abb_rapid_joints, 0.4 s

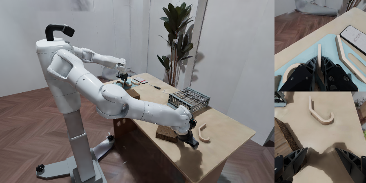R joints -41 -27 23 -48 64 37 25, 492 -555 24, 46 3 -89, 5 -100 0, 88. L joints 29 -52 -11 -61 -129 1 68, 559 369 21, 31 43 -85, 82 -58 1, 9. Camera -51 -930 688, 44 75 -49, 86 -51 0
T_ROB_R: MoveAbsJ [-40.7,-26.5,22.6,-48.2,63.7,37.0,24.7], vmax, fine, tool0;
T_ROB_R: g_MoveTo 87.8;
T_ROB_L: MoveAbsJ [29.0,-51.9,-10.6,-60.6,-129.2,0.6,67.7], vmax, fine, tool0;
T_ROB_L: g_MoveTo 9.4;

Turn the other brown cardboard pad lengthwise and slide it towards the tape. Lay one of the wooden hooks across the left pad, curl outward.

T_ROB_R: MoveAbsJ [-34.7,-27.3,13.4,-43.2,45.5,21.0,49.0], vmax, fine, tool0;
T_ROB_R: g_MoveTo 88.6;
T_ROB_L: MoveAbsJ [27.5,-49.6,-11.1,-65.5,-129.8,1.2,71.2], vmax, fine, tool0;
T_ROB_L: g_MoveTo 0.4;
